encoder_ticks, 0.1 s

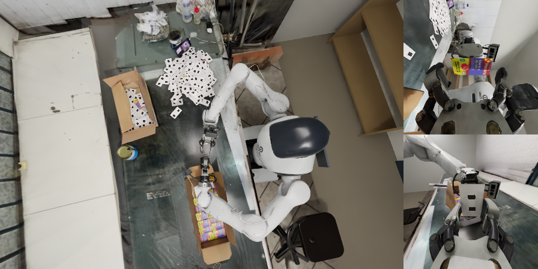R joints 16 -35 -29 -105 -13 -24 -31, 440 -23 287, 25 96 14, 97 -25 2, 46. L joints 158 58 -140 -76 -111 -31 -65, 447 -1 287, -15 -99 0, -1 0 100, 107. Camera 475 48 1388, -2 -17 -99, -99 12 0
2231,1650,1722,853,1894,1778,1696,46,3849,2704,451,1181,780,1698,1313,107

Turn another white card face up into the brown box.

2231,1650,1722,853,1894,1778,1696,30,3843,2714,452,1165,786,1694,1335,104
